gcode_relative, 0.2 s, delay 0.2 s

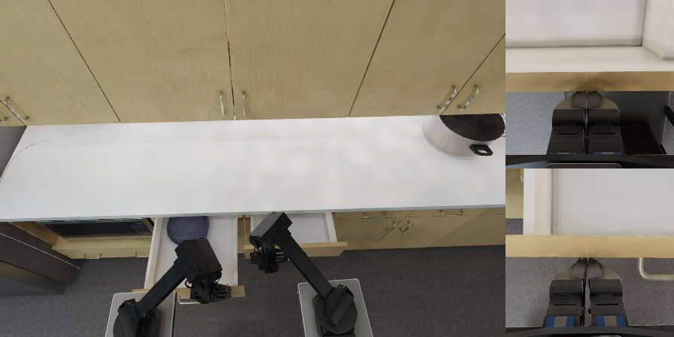R 270 -128 -68, 52 -3 -85, -1 -100 3, 0. L 110 106 -55, 13 2 -99, -5 -100 -3, 0. Camera -86 -48 1179, 54 -3 -84, -7 -100 -1

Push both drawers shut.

T1 G91 G1 X19.0 Y-0.6 Z-0.4 A0.0 B-2.7 C-0.4 S0.0
T2 G91 G1 X17.4 Y-0.1 Z-0.9 A-0.1 B-2.3 C0.1 S0.0
